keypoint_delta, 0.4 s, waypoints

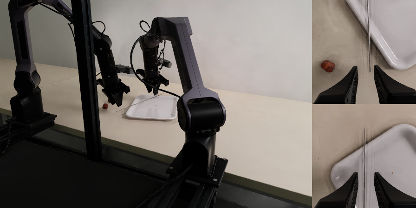R -11 326 1053, 5 95 32, 77 17 -61, 25. L -150 328 912, 14 97 19, 77 2 -63, 25. Camera 380, 0 35 94, 100 0 0

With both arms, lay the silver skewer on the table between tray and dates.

R496501502502502495494500500 L505499498501498504509499499
